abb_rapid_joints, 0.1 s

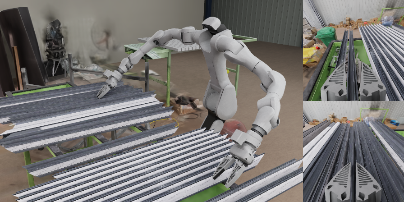R joints 13 -79 -126 -67 88 2 22, 618 -563 175, 73 15 -67, 21 -98 1, 17. L joints 112 54 -52 -77 -40 31 -34, 384 785 226, 74 18 -65, 18 -98 -6, 63. Camera 1019 1682 955, -33 -88 -34, -94 35 0
T_ROB_R: MoveAbsJ [12.9,-79.2,-125.9,-67.4,88.0,1.8,22.4], vmax, fine, tool0;
T_ROB_R: g_MoveTo 17.2;
T_ROB_L: MoveAbsJ [112.3,53.9,-52.0,-76.6,-39.9,30.9,-34.1], vmax, fine, tool0;
T_ROB_L: g_MoveTo 62.6;

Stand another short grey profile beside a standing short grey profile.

T_ROB_R: MoveAbsJ [10.3,-71.7,-124.3,-59.5,91.9,0.9,24.2], vmax, fine, tool0;
T_ROB_R: g_MoveTo 17.8;
T_ROB_L: MoveAbsJ [112.2,54.0,-52.0,-76.5,-39.9,30.9,-34.2], vmax, fine, tool0;
T_ROB_L: g_MoveTo 63.1;
